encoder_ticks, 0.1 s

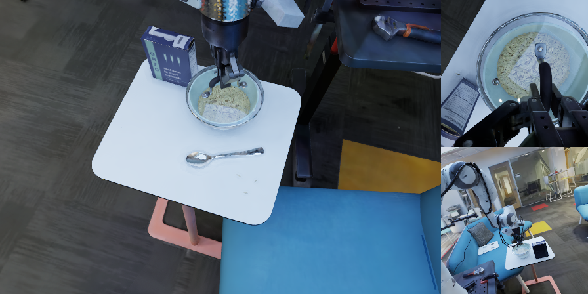R joints 23 40 14 -119 -21 156 30, 446 354 125, -1 -1 -100, -38 92 0, 13. Camera 429 732 573, 3 -45 -89, -100 -7 1
2308,2499,2204,695,1807,3828,2384,13

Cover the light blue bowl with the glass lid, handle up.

2309,2505,2206,704,1805,3830,2379,26
